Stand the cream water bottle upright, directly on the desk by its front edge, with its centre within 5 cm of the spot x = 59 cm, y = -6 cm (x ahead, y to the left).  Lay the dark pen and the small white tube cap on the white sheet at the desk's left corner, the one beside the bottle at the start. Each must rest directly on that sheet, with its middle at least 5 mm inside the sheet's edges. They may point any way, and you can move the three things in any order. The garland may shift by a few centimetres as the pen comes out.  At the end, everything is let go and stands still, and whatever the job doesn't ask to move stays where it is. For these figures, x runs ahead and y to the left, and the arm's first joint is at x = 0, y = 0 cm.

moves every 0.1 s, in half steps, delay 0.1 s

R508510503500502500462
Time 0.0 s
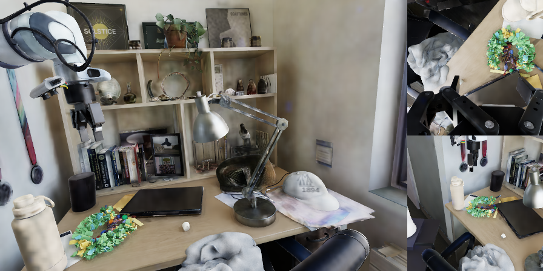C511 R416529393509600496420510559088e398453276

R513518505502504499462
R531540513502510499466
R548558521504516498476
R551556520504516498486
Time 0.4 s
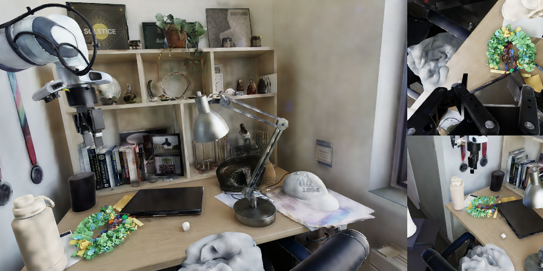C511 R417532393508600496421509561059e398453277

R559562521503518497500
R562564524505520496500
R565566525505520496500
R567572526505520496500
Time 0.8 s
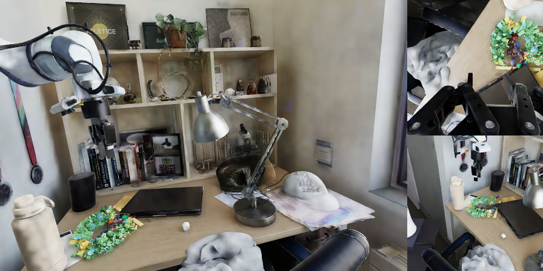C511 R423540396508600497426508567050e400453280

R567574526504520494500
R567572526504520494500
R567574526505522496500
R567572526505522496500
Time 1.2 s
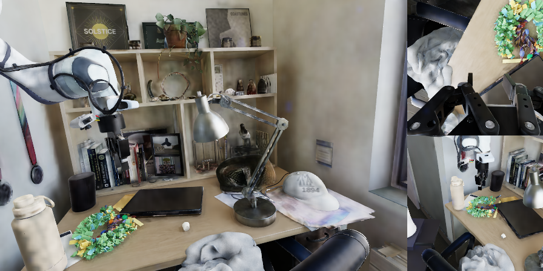C511 R432553400508600498433507574050e404453288

R567572526505522496500
R567572526505520496500
R566574529505520496500
R565574527505520496500
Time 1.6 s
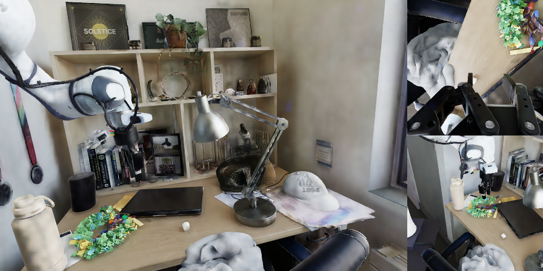C511 R440562403509600500441506580050e408454294

R566574529505522496500
R569574530505522496500
R568572533505520496500
R568570535505520496500
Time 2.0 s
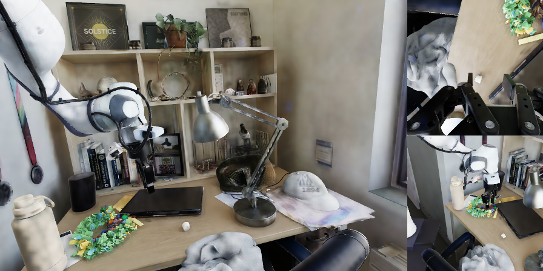C511 R449575407510600501450504587050e415457303

R570572538503520497500
R570570538503522497500
R571572540505522496500
R571574540505522496500
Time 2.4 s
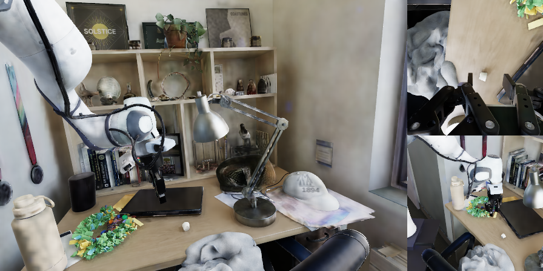C511 R457585409510599502458503591050e420461310

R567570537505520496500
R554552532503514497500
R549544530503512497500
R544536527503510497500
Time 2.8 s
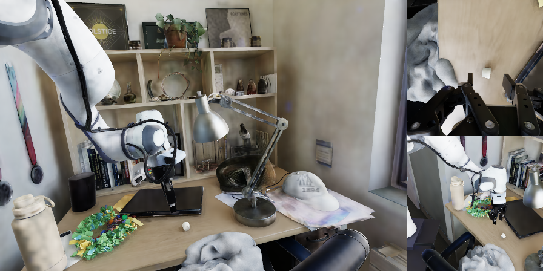C511 R465596413511599502467502594050e426466317

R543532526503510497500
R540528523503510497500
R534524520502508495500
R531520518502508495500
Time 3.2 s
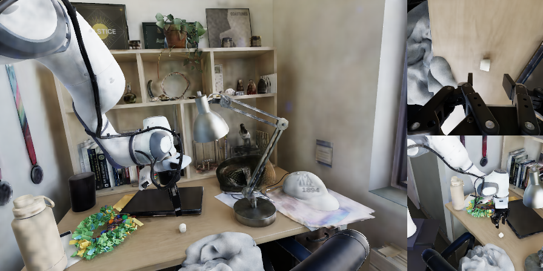C511 R469601415511599503472501596050e430470322

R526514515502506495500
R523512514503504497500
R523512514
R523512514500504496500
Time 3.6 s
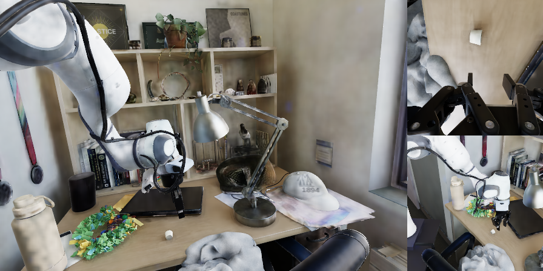C511 R471604416512599503474500597050e431472324

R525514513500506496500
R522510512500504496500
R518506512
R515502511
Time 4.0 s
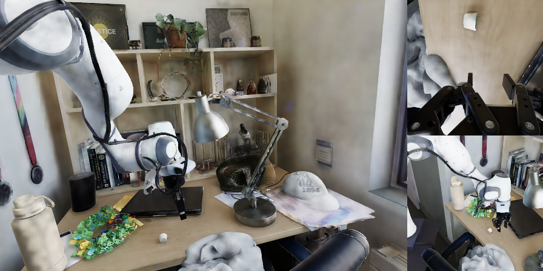C511 R473606417512599503475500597050e432473325

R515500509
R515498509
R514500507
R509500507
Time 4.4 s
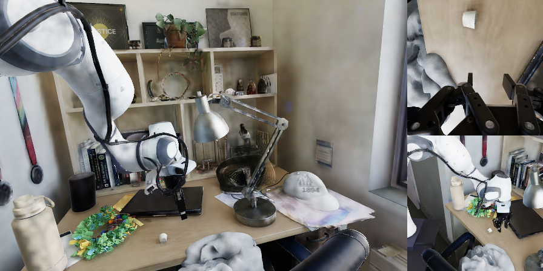C511 R474606417512599503476500597050e432473325

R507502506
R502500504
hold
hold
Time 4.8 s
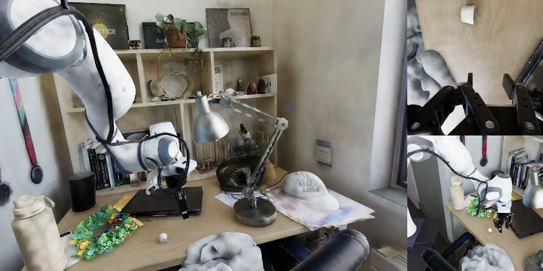C511 R475606418514599503476500597050e432474326

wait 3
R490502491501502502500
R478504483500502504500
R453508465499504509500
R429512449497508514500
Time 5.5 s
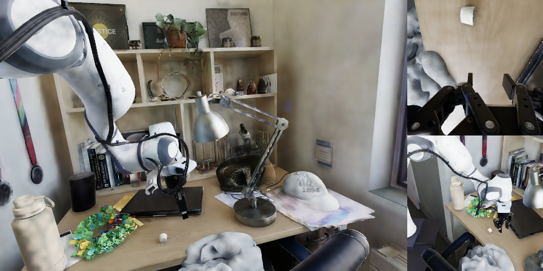C511 R474607418513599503476500597050e432474326

R420510442499508518500
R412510439499510520500
R411514435499510520500
R412518433499510520500
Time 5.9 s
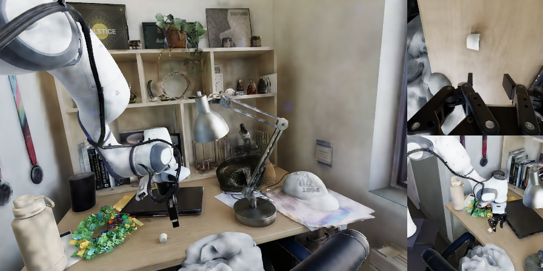C511 R465611412508600501479501598050e431473325

R435538447500508515500
R458556461500506511500
R476550473501504508500
R485544485500504506500
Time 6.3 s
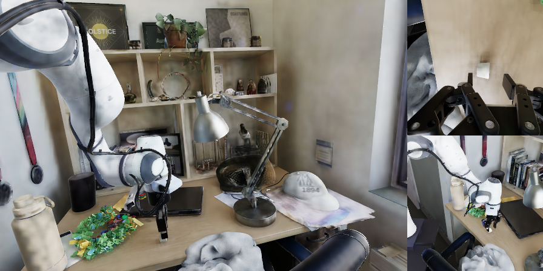C511 R457617406502600500482501598050e430472325

R492526490
R497512493
R498502494
R498498496
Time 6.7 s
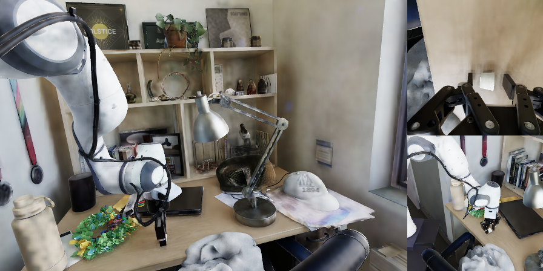C511 R455622405501600499483501598050e432474327

R498500496
R498500496
R497500497501500502460
R494500496501500502460
R492500497501500502460
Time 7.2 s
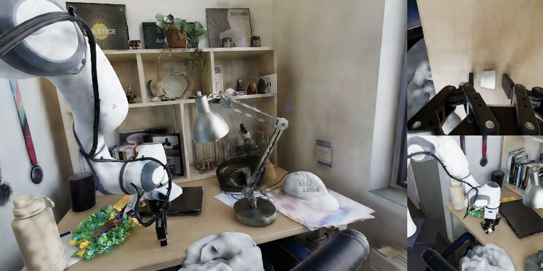C511 R456622405501600499483501599047e432474326

R492500497501500502463
R495498498501498502473
R497498497501498502480
R498498496500498500480
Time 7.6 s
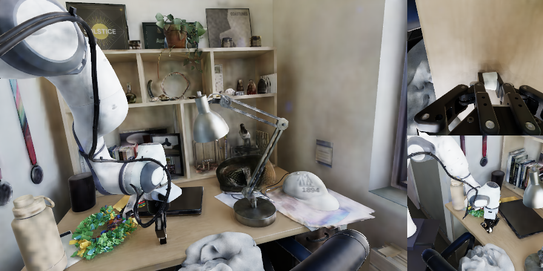C511 R455622405500600500484500599020e432474326

R499498498500498500480
hold
hold
hold
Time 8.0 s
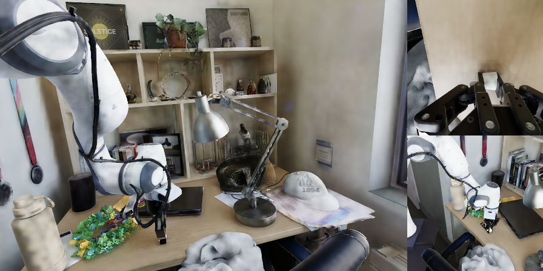C511 R455622405500600500484500599020e432474326

hold
R500486500
R500474500
R500438500
R499406498
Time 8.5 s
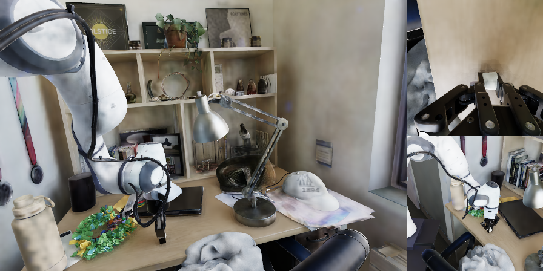C511 R455620405500600501483499599020e431473325

R485386495
R470376495
R462402492
R463430489
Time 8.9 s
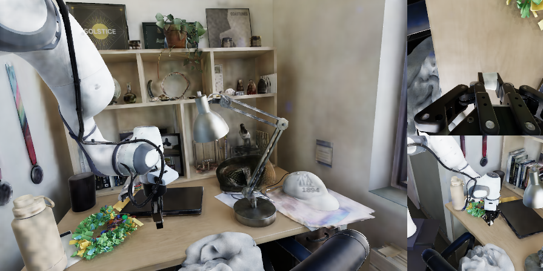C511 R454608407500600502483498599020e428468319

R478464488
R489486489
R497496493
R498500496
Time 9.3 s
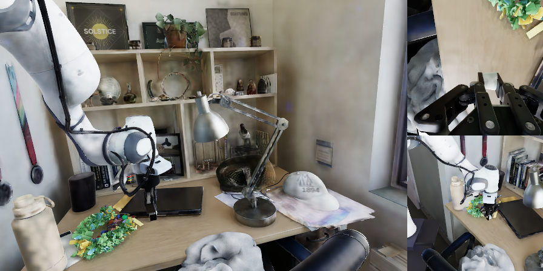C511 R449599406500600502482498598020e423463314

hold
R499496503
R500496504
R500496506
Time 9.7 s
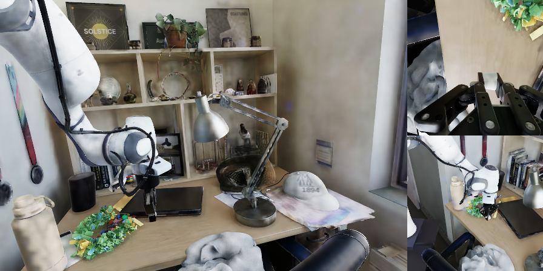C511 R449600405500600500482500598020e423463314

R500496506
R502498504
hold
hold
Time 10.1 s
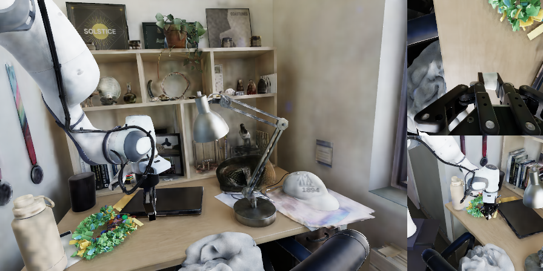C511 R448599405500600500483500599020e423463314

R504502500
hold
hold
hold
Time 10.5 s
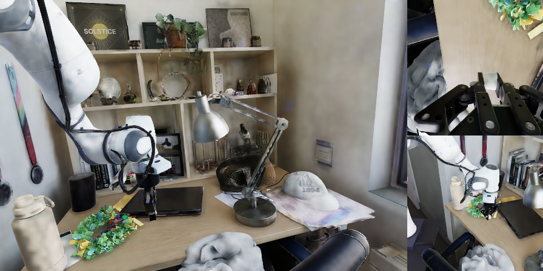C511 R449599405500600500483500599020e423463314

hold
R490502502500496500490
R483500505498490501490
R455500512497478503490
R433498517495468504490
R414498522494460507490
R407498525494456507490
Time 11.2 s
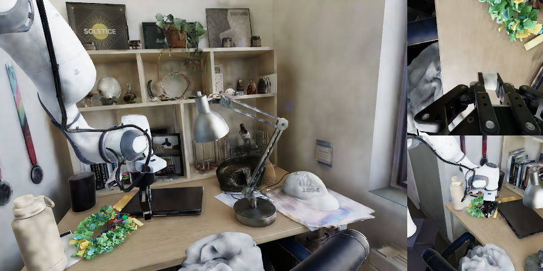C511 R442598407499600498475502597020e422463315

R425500522494462507490
R425502522494462507490
R423504523494460507490
R429504523494464507490
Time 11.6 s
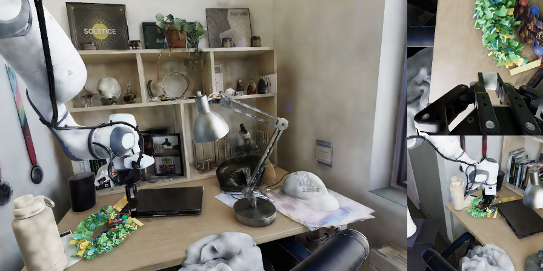C511 R429597409498600495457504590020e419464316

R424504525494462507490
R419504525494460507490
R426504524494462507490
R421506524494460507490
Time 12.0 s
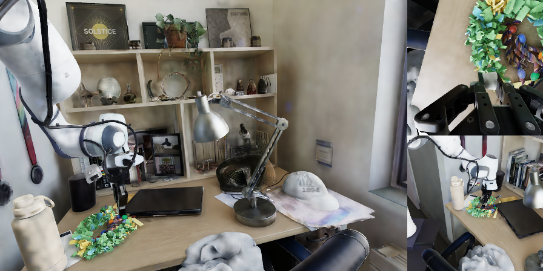C511 R419597411497600491444505582020e418464318

R417506525494458507490
R429506523496462506490
R427506522496460506490
R424506520495458504490
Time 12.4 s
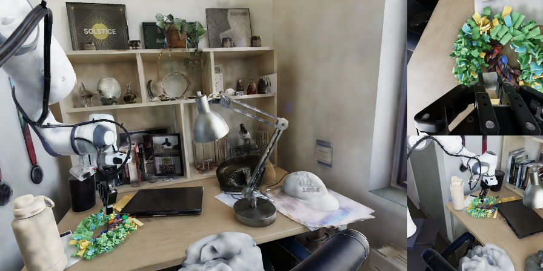C511 R404596414495599487428505569020e416466322

R438506517495462504490
R431506517495460504490
R427508517493456505490
R444508517495462504490
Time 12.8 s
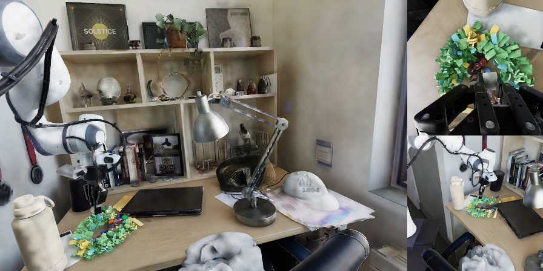C511 R393596415495598483417505555020e414468325

R438508517495460504490
R431508516496454506490
R448508515497464503490
R438508513495462504490
